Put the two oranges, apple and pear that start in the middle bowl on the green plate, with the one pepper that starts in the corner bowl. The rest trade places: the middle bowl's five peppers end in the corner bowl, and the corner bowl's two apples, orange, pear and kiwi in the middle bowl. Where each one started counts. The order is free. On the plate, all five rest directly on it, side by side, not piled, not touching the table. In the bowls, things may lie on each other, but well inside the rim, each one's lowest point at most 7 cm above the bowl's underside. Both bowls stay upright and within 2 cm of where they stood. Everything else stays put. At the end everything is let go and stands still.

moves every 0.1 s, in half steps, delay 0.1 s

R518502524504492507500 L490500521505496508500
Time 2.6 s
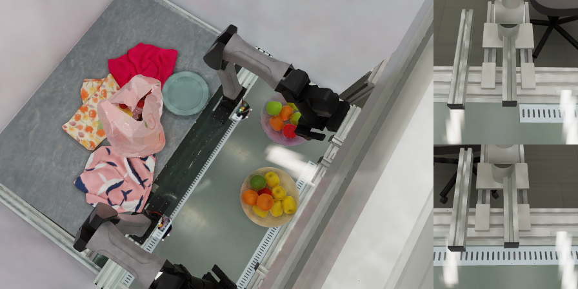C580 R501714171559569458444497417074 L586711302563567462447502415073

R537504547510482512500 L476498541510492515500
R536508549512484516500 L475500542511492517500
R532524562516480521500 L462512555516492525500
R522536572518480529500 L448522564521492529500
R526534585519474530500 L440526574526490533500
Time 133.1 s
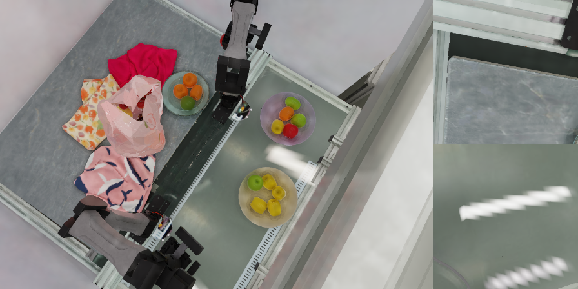C580 R466714181520596480574471439074 L510724398501600505461505408059

L498490501506496498500
L500490500506498498500
L500490500506498498500
L500490500506498498500
L500490500506498498500
L501490502506498498500
L501490502506498498500
L501492502
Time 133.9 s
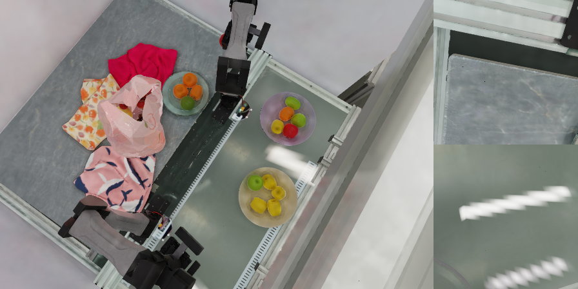C580 R466714181520596480574471439074 L510723398501600506461506408059

L499492503
L499492503
L501492502
L501492502
L501492502
L501492502
L501492502
L501494502
L499494503
L500496504
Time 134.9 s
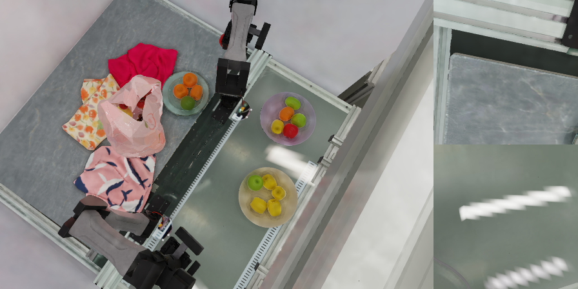C580 R466714181520596480574471439074 L510723398501600507462507408059

L502496503
L500496504
L500496504
L500496504
L500496504
L500496504
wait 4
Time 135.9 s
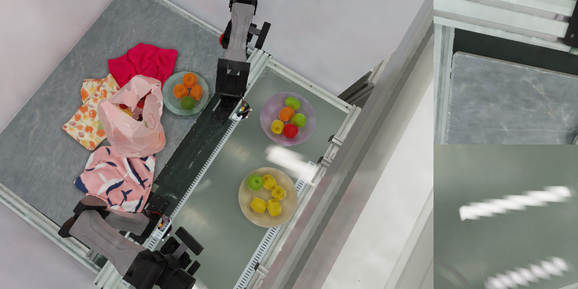C580 R466714181520596480574471439074 L510722398501600508462508408059

L481504500497488507500
L460508500494476513500
L437508497493466519500
L425506493491462523500
L419498492494460525500
L416492491496460527500
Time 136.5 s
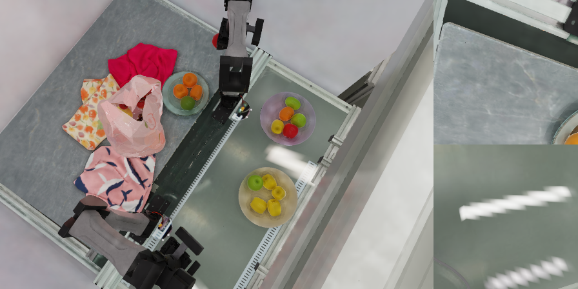C580 R466714181520596480574471439074 L501723397494600505479503402059

L416490487496460527500
L414492481494460528500
L414496481492460529500
L414496484494460528500
L412496480491460527500
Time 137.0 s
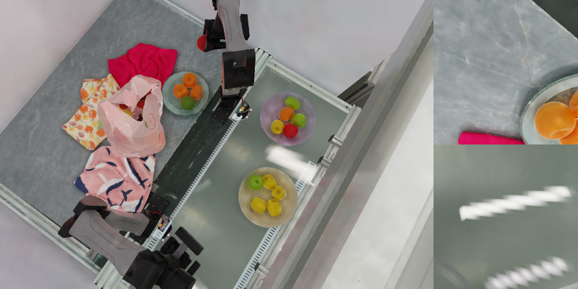C580 R466714181520596480574471439074 L486722394480598498508499400059

L411494479491460527500
L411492471488460526500
L412494466486460526500
L413494460484460524500
L414494458483462525500
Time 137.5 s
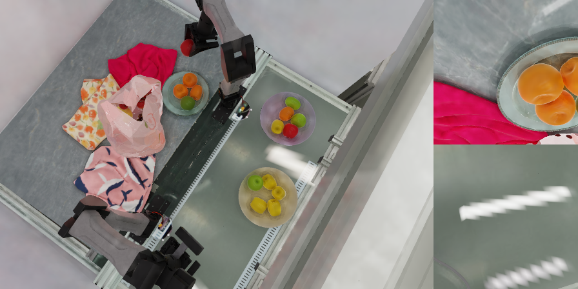C580 R466714181520596480574471439074 L469721387470594484537496407059

L440496472486474519500
L447496472487478517500
L451496472488480515500
L450496470487480513500
L460498478489486512500
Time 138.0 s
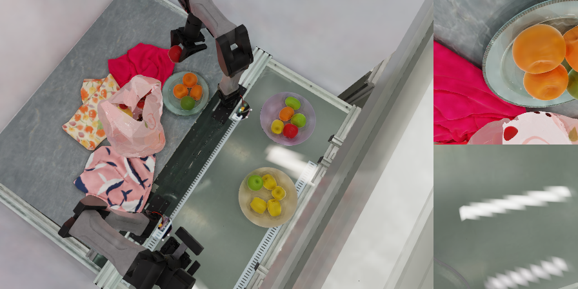C580 R466714181520596480574471439074 L458720380466589470555493417059

L469500484489490509500
L471500485491490508500
L473502484490490506500
L473502484490490506500
L478502488490492506500
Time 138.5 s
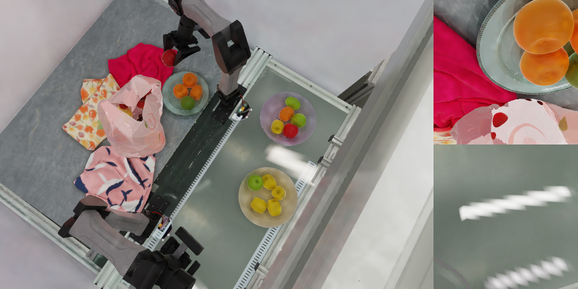C580 R466714181520596480574471439074 L453720375466587464563492423059

L481500493492496505500
L491502494492500503500
L501502494494502499500
L506502494493504497500
L506502494493504497500
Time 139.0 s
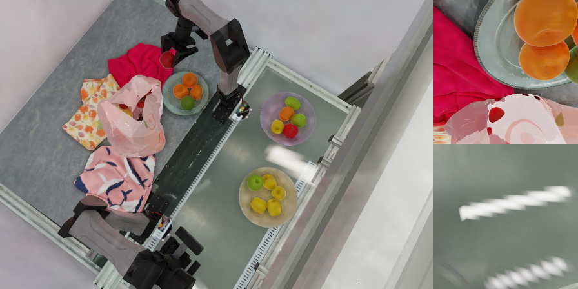C580 R466714181520596480574471439074 L451720374466586461565492425059

L506502494493504497500
L506502494493504497500
L506502494493504497500
L505502492493504497500
L505502492494502499500
L503502493
L503502493
L503502493
L503502493
L503502493
L503504493
L504502495
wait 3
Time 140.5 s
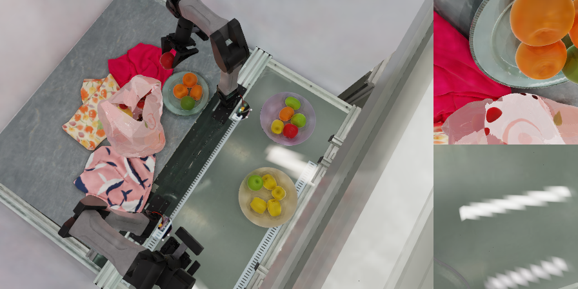C580 R466714181520596480574471439074 L451721373466585459565490425059

L502526506496492490500
L501554513491480482500
L500580522489474479500
L500598531493468478500
L499594536500466486500
L497562533508472495500
L496566519510480496500
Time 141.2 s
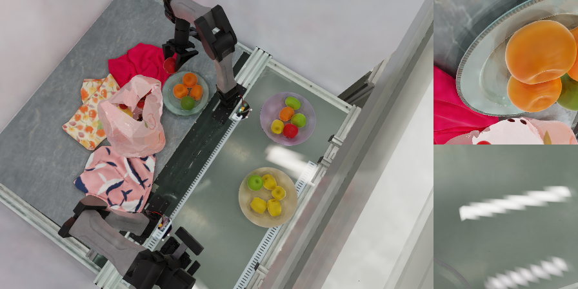C580 R466714181520596480574471439074 L452735375482582446570472434059

L496570505510486496500
L498582497505488492500
L501576497501490490500
L494570499503494493500
L492560498506496498500
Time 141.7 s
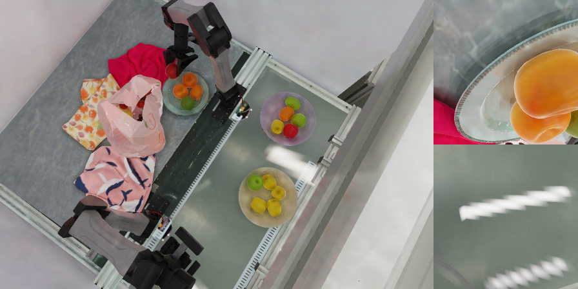C580 R466714181520596480574471439074 L452744374487582444573470439059

L490556495506496501500
L489548498
L488536500507498503500
L490526499509500506500
L495524496508500505500
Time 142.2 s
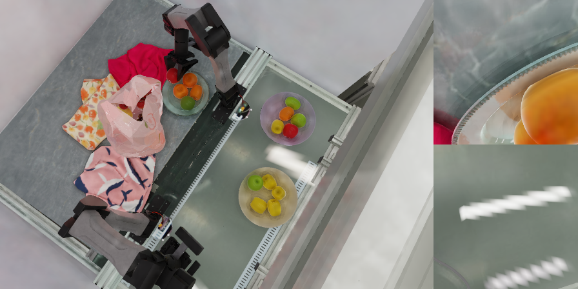C580 R466714181520596480574471439074 L452749371488583445574470440059

L497520495508500505500
L494516499509500506500
L493512504508498505500
L497512507506496501500
L495512508504496500500
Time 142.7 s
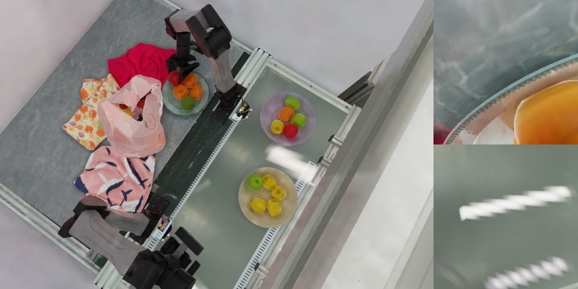C580 R466714181520596480574471439074 L453752369487583445574471439059

L495512508504496500500
L495512508504496500500
L495512508504496500500
L495512508504496500500
L495512508504496500500
L495512508504496500500
L498510508
L498506508
L500504507
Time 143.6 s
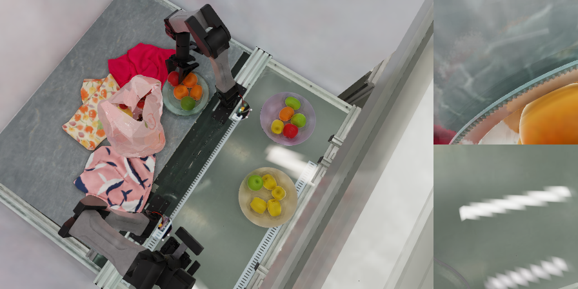C580 R466714181520596480574471439074 L453753369487583445574471439059

L502504506
L500504507
L499504506
L499504506
L499504506
L500504507
L502504506
L500502504
L500502504
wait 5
